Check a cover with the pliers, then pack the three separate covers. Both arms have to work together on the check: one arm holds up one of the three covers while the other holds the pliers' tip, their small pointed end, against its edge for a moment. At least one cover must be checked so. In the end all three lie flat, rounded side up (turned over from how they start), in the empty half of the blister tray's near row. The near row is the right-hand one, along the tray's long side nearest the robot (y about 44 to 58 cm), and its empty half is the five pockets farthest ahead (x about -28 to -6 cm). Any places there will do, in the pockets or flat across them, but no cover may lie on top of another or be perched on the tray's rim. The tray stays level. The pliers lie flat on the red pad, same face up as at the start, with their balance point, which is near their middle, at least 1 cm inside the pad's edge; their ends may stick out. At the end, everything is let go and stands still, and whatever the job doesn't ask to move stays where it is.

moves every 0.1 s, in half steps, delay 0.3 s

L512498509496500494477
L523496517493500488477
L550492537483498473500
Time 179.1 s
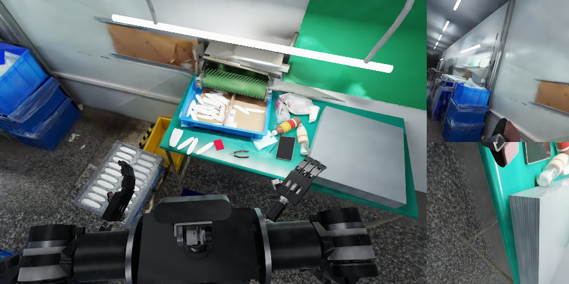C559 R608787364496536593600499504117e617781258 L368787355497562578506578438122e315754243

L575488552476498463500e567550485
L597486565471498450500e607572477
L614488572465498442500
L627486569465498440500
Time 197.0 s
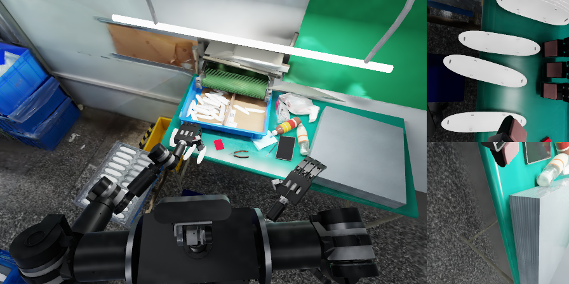C559 R608787364496536593600499504117e617781258 L478804429587546517542448426073e393758328

L496502492
L498502498
hold
hold
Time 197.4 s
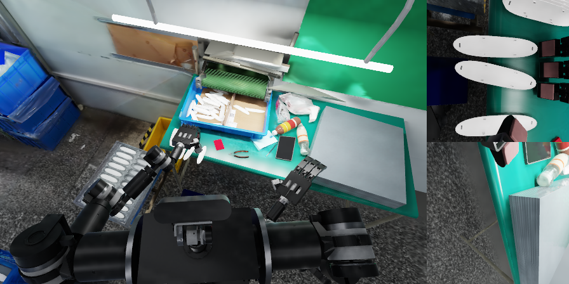C559 R608787364496536593600499504117e617781258 L476805426588546514540448425067e389760326

hold
L502490504
L504480508
L498466496498496498500
L493454482496492494500
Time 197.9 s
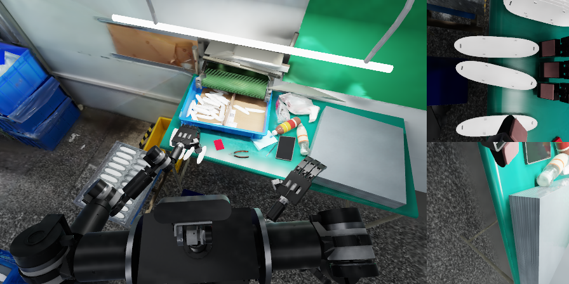C559 R608787364496536593600499504117e617781258 L476804426587546514540448425067e389760326

L484468461491474482464
L475486445483456471464
L459502438478444463505
L445510443476436459500
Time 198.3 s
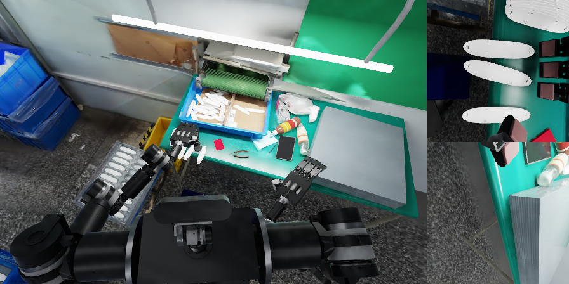C559 R608787364496536593600499504117e617781258 L475797424588543520543444429047e389761325

L439518445474434459500
L439518449474436459500
L446522459476440461500
L454528468478444463500
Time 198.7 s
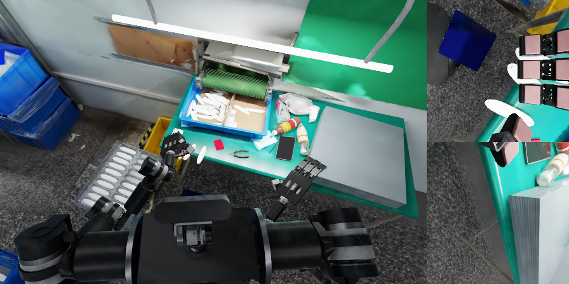C559 R608787364496536593600499504117e617781258 L463797411579521558547418467030e397770308

L465536482480450465500
L472544495482454469500
L480548499483458473500
L486548503483462475500e511490513
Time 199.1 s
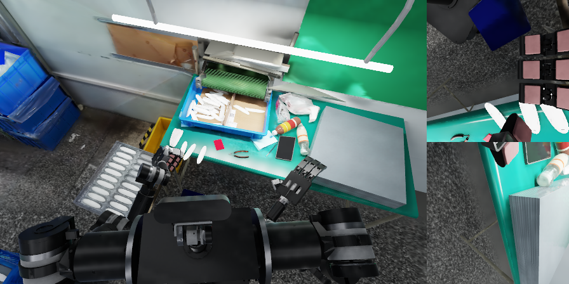C559 R608787364496536593600499504117e617781258 L452803404551514585527404499030e404773298

L490536501487472481500e499494518
L492518504494484492500
L496508502498494496500
hold
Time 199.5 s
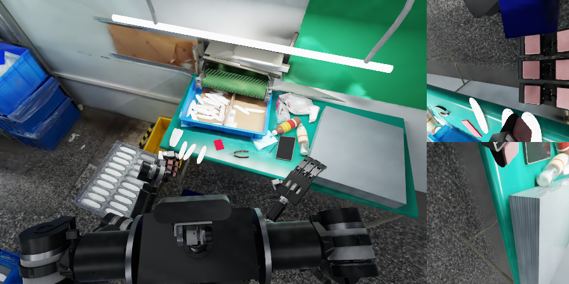C559 R608787364496536593600499504117e617781258 L449813404528516594506401515031e408771298

hold
hold
hold
L503506514
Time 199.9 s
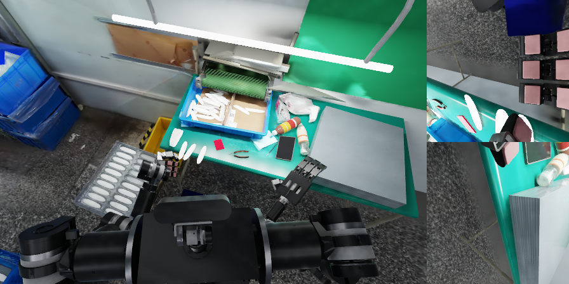C559 R608787364496536593600499504117e617781258 L448814405526517595504401516031e409771300

L509510528
L510512543
L511512551
L510508541e496478548
L509504528e492482538
L501502516500500502493
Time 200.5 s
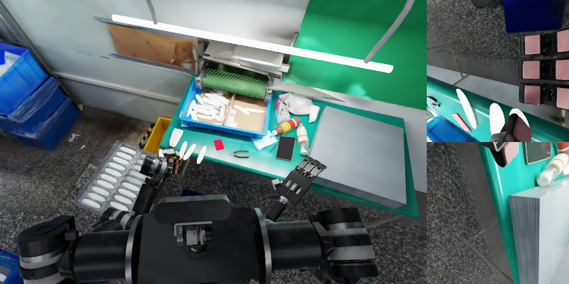C559 R608787364496536593600499504117e617781258 L450817413526517595504401516031e409768305

L500500504500500500493
L500500500500500500488
L502500500500500500488
L502500500500500500496
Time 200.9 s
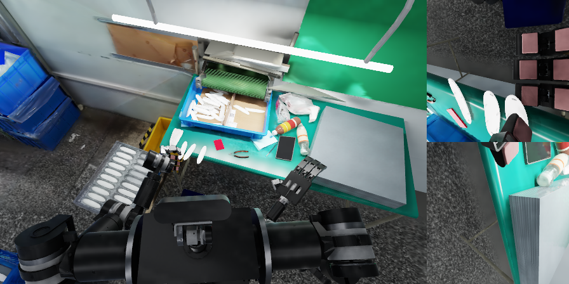C559 R608787364496536593600499504117e617781258 L451817417526517595504401517023e409765310

L500500500500500500494
hold
hold
hold
